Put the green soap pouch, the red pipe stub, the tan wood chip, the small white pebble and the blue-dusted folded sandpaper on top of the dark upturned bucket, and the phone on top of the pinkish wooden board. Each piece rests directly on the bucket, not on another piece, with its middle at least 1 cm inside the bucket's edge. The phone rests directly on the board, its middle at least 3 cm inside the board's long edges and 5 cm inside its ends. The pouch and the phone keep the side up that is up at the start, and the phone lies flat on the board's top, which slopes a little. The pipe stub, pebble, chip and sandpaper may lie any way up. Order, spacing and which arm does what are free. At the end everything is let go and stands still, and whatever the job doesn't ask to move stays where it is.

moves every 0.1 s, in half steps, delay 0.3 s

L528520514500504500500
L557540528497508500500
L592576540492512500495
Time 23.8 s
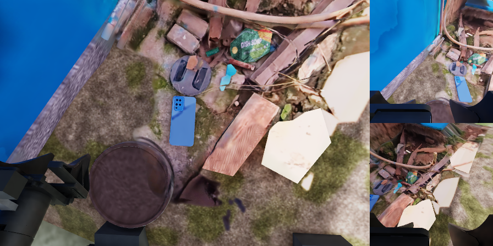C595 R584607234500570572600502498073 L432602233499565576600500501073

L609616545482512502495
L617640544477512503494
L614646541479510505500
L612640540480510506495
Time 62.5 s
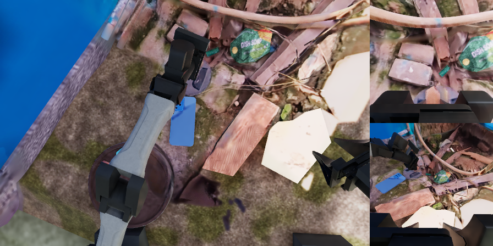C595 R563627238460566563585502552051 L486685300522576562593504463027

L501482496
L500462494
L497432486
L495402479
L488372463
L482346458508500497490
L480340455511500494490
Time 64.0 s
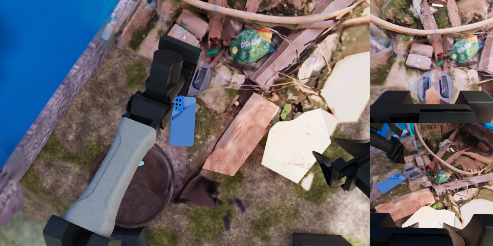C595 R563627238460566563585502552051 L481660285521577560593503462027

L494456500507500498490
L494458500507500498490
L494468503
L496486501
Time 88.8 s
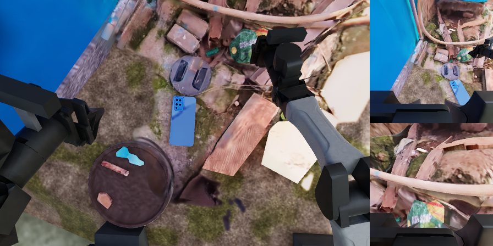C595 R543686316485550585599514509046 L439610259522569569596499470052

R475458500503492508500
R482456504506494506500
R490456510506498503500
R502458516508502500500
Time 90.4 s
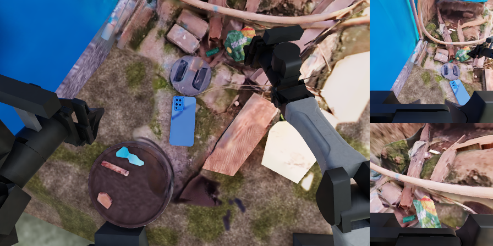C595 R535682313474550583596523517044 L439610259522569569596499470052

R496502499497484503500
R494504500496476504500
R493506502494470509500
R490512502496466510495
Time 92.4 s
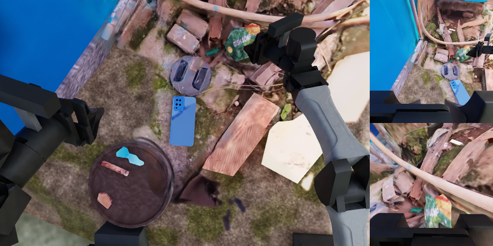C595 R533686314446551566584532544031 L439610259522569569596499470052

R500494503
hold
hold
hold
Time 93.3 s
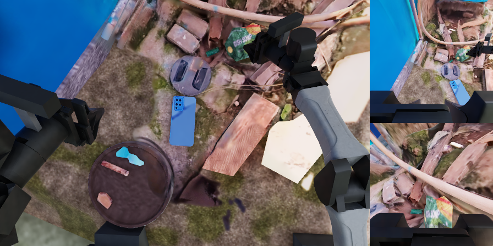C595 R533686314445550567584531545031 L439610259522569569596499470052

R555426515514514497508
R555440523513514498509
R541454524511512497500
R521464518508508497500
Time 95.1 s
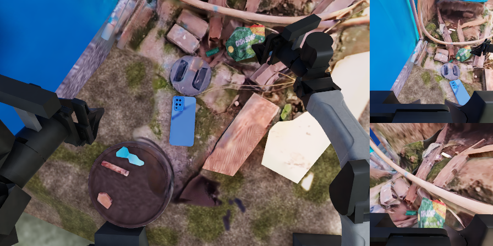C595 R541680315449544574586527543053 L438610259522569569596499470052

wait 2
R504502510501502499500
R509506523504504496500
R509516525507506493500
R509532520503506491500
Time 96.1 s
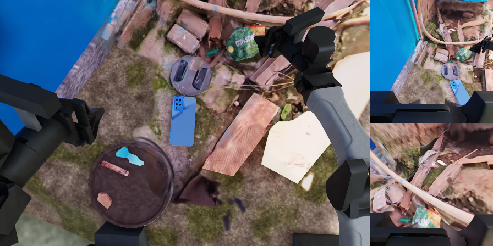C595 R543679321453542578588522541053 L438610259522569569596499470052

R487528499
R487530496
R489530492
R490526490
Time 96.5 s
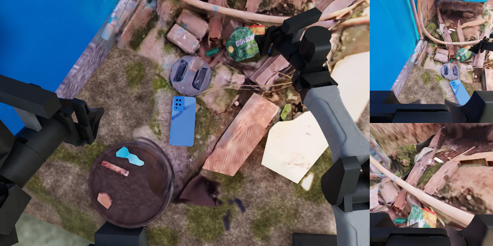C595 R544682322455542579589520540053 L438610259522569569596499470052

R490522490
R490522490
R490522490
R490522490
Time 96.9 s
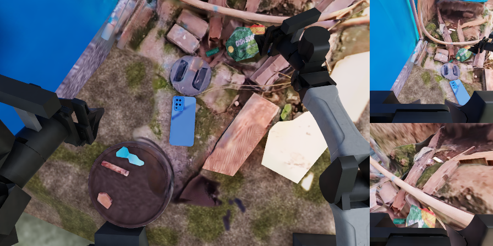C595 R544683323455542579590520540053 L438610259522569569596499470052

R490522490
R490522490
R491522492
R493520493
R494518492
R497516492
R500514492
R501514493
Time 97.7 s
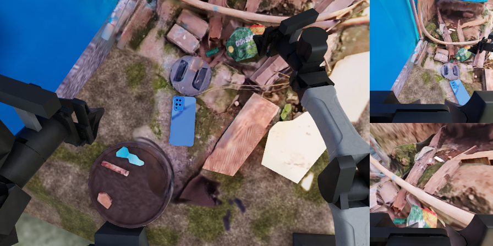C595 R543683323455542579589520540053 L438610259522569569596499470052

R496518487
R493520485
R487522482
R487522479
R487520479
R500500500500500500500
R500500500
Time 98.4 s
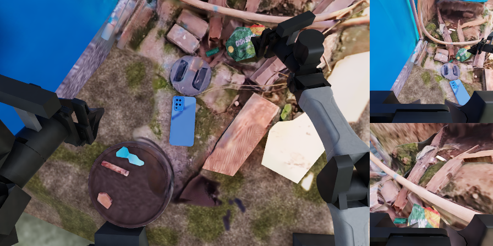C595 R541684322454541579589520541053 L438610259522569569596499470052

R504496504
R504494504
R504494504
R500494503
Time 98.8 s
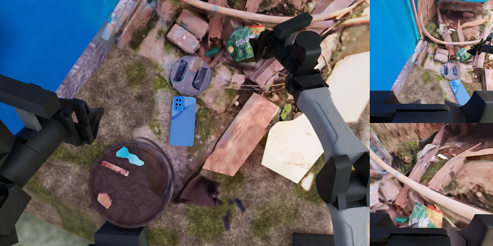C595 R540685321454542579589520541053 L438610259522569569596499470052

R496492501
R491492497500500503500
R487490496499500501500
R484490493496500504500
R482490493493500504500
R483486495494502506500
R482480499496502507500
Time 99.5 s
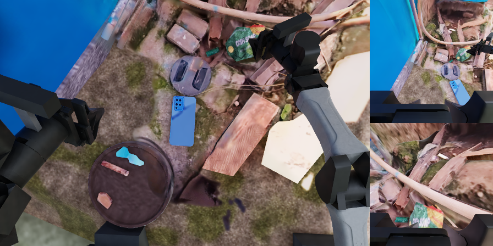C595 R539686321454542578589520541053 L438610259522569569596499470052

R479478499496500507495
R479476499496500507495
R479472502496500507494
R477464506497500509500
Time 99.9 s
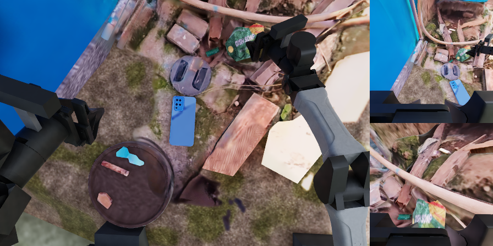C595 R538688319454546576589523540052 L438610259522569569596499470052

R480462509500500508500
R482462510500500508500
R482462510500500508494
R482462510500500508494
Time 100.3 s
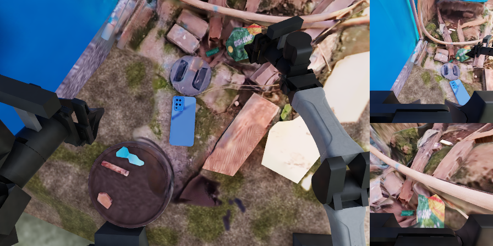C595 R536690317454551573589526537045 L438610259522569569596499470052

R483460512503500508500
R485460513504498507500
R487460513507498507500
R489460514507498507500
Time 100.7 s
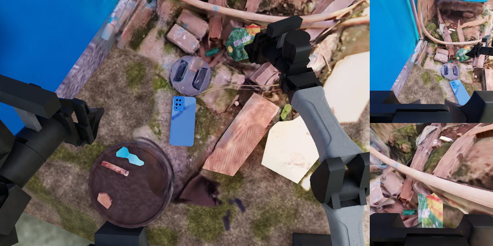C595 R535690316454553571589529535037 L438610259522569569596499470052

R489462514507498507500
R489464511506498506500
R490468510507498504500
R493476507
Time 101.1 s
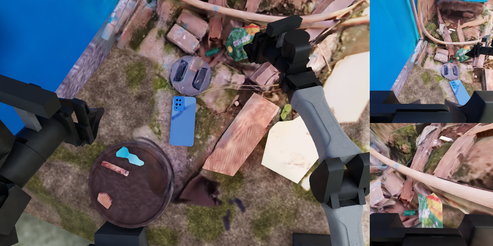C595 R535689316454553571589530535038 L438610259522569569596499470052

R496480504
R500484503
R500484503
R501486504
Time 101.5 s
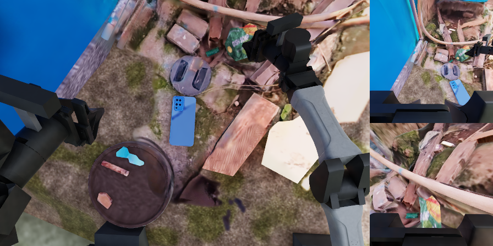C595 R533687317453551572588531536038 L438610259522569569596499470052

R501486501
R501488501
R501488501
R501486504
R501488504
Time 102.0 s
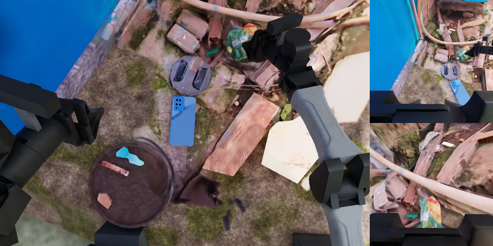C595 R533687317452550572588531536038 L438610259522569569596499470052

R503490503
R501496501
hold
R501506499
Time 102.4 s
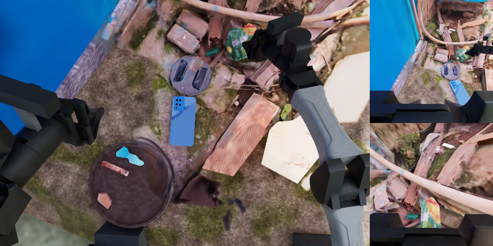C595 R533685318452550573588531537038 L438610259522569569596499470052

R501506499
R501506499
R501506499
R501506499
R501508496499500499490
R500510494499500499490
R497512492499500499483
R496508493500500500489
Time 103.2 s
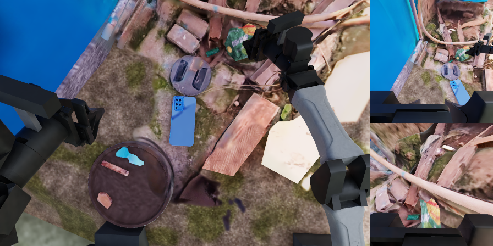C595 R533685318452549573588531537035 L438610259522569569596499470052

R494498497501500501480
R494494500500500500490
R496494501501500499495
R500496503
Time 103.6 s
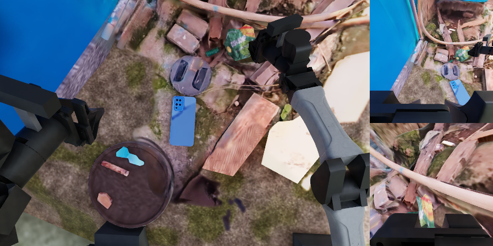C595 R533687316452550572587532537006 L438610259522569569596499470052

R500496503
R500496503
R500496503
R500480500500498500496
R501464499500496503496
R501450496499494504497
R503440497497492506498
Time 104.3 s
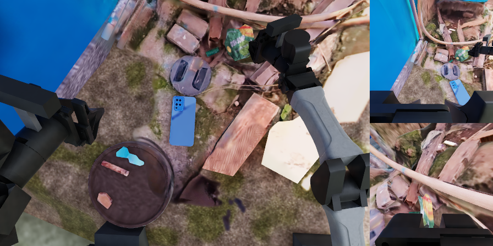C595 R532687316451550571587532537004 L438610259522569569596499470052

R501428484499490507500
R498420473500488508500
R497410452502490507500
R494402441503494506500
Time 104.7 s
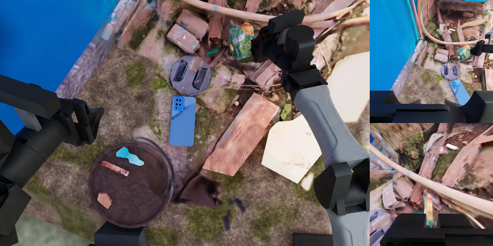C595 R532680315450552569587533538000 L438610259522569569596499470052

R492402431501496504500
R491406427
R485424435
R487442445
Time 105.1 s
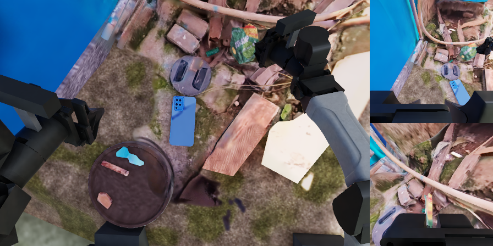C595 R532666306448552568585535540000 L438610259522569569596499470052

R494472469
R500498486
R503512494
R504516496
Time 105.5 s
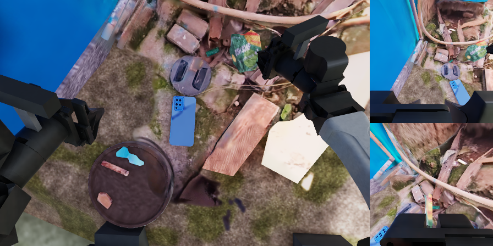C595 R530651296445550567584535542000 L438610259522569569596499470052

R503514497
R503510500
R503510500
R503510500
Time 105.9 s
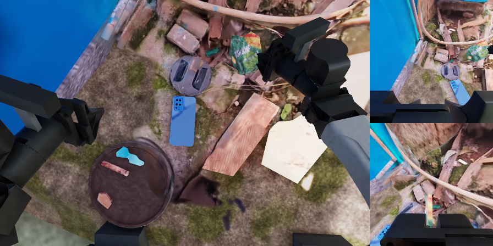C595 R530651295445550567584535542000 L438610259522569569596499470052

R503510500
R503510500
R503510500
R501510499
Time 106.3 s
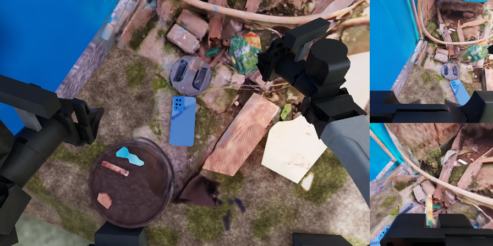C595 R529650295445550567584536542000 L438610259522569569596499470052

R501508499
R501510499
R501508499
R500508500
R500508500
R500508500
R500508500
R500508500
R501508499
R500508500
R500508500
R500508500
R500506500
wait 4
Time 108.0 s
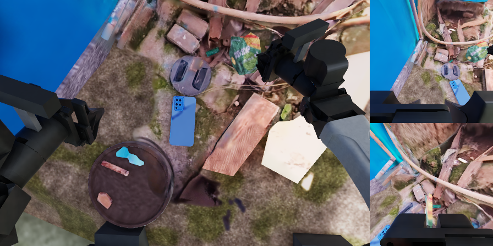C595 R530652295446550567584536541000 L438610259522569569596499470052

R488488475496502504500
R477480449492504509500
R459460410482510516500
R438414389483512523500
R421372381486516528500
R418358381489518531500
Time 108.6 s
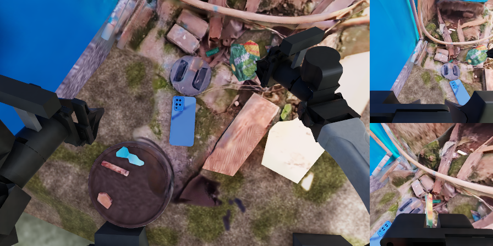C595 R529659287447557563585540535000 L438610259522569569596499470052

R421378378483520531500
R425404374476520530500
R422426371471518530500
R419436368469516529500
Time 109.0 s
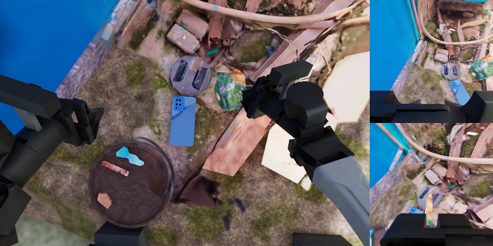C595 R518647268444557560582551527000 L438610259522569569596499470052

R411442371469514529500
R405446371468510527500
R401456375468506527500
R399464380468504527500
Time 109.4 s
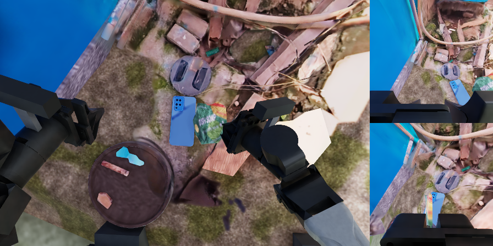C595 R504640246441560554576563514000 L438610259522569569596499470052

R397474383466502526500
R392478384466498526500
R387486387465496525500
R385500388462494522500
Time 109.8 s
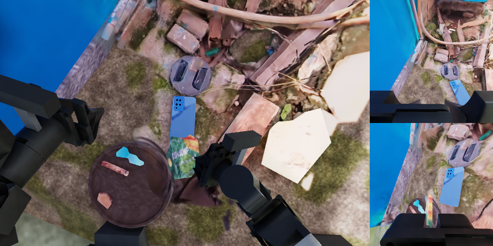C595 R486639224434562542570572502000 L438610259522569569596499470052

R388512397463494520500
R387506407468494524500
R413520435478498520500
R440540456483500514500
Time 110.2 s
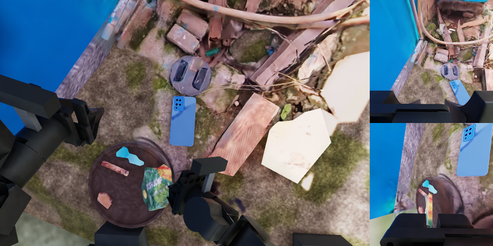C595 R469642205427563528563577492000 L438610259522569569596499470052

R466546478489500509500
R480544489493502504500
R490534493
R494530492
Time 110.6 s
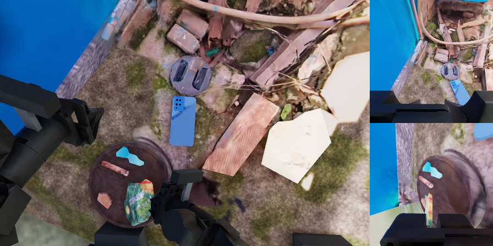C595 R456650194422559520557581486000 L438610259522569569596499470052

R497522489
R503518486
R503512486
R504512484
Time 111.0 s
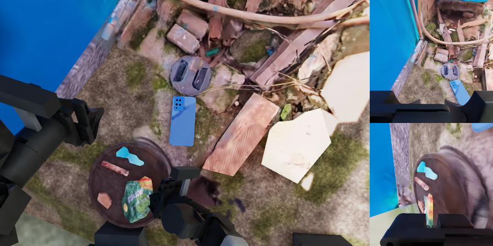C595 R454656194421557521555582484000 L438610259522569569596499470052

R504510484
R504510484
R503510486
R503508489
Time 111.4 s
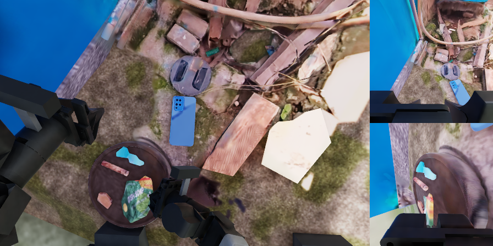C595 R454656194421557521555582484000 L438610259522569569596499470052

R503508491
R504508493
R503506494
R503506494
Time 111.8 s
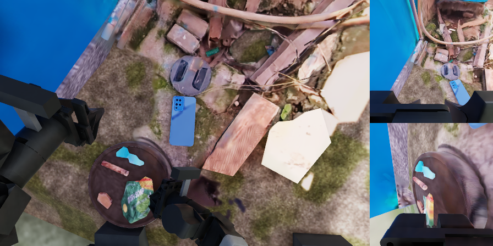C595 R454657194421557521555582483000 L438610259522569569596499470052

R501506496
R501504496
R501504496
R501504496
R501504496
R503504497
R501504496
R501504496
R503504497
R501504499
R501504499
hold
R501504499
R500510497500498500514 L513516490484498487500
R499516499500498500513 L525534480470496474500
R497522500500498500522 L535546478458494462496
R490500516502504507508 L541546484457492455500
R483474526503508511505 L546544484456490451494
R486476526503508508500 L549540484455490448500
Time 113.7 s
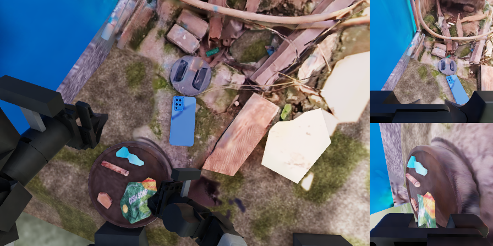C595 R456663190423561516559579484018 L440614255525575561596490472052

R507468521503508508500 L551538482455490448495
R527460515503508508500 L551538482454490447495
R548430511504508507500 L551538480454490447500
R560400511503508506500 L551536482454490447500
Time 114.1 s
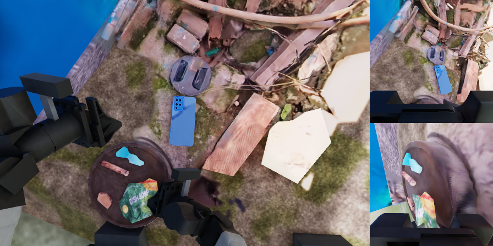C595 R456664190422561515559579484023 L445624250539582541592464484044

R556374537514502508500 L551538480453490448496
R553366563527496510500 L551542480451490447500
R531378603544490515500 L552558478453490448493
R519394621554484516500 L553574477450490448500
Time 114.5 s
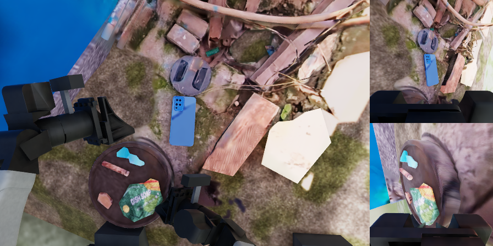C595 R465661185425565513563576484022 L452633245557579522581441502040

R514418629558478512495 L549592475457490458500
R507420633562474511495 L542604480466492467500
R502418639565470510494 L535584484477494478500
R505430639567470506500 L528564488486496486500
